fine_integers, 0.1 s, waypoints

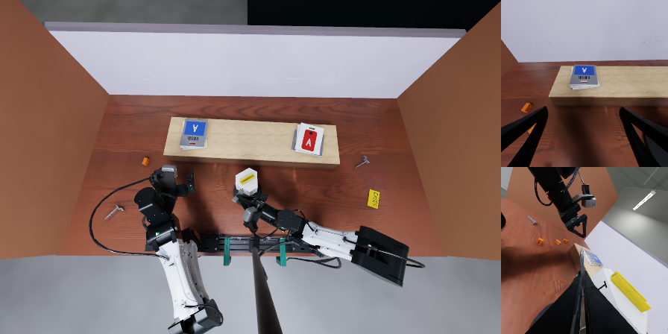R 157 63 197, 48 88 0, 69 -37 63, 3. L 249 292 208, 93 -4 -37, -4 -100 0, 98. Camera 23 32 896, 34 -1 -94, 1 -100 1
15728,6332,19749,-13080,-15745,-20018,343,24928,29240,20763,25815,-554,17553,9812

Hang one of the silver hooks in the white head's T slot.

15139,5748,17303,-11843,-18675,-21212,0,24913,29279,20676,25873,-616,17434,9809
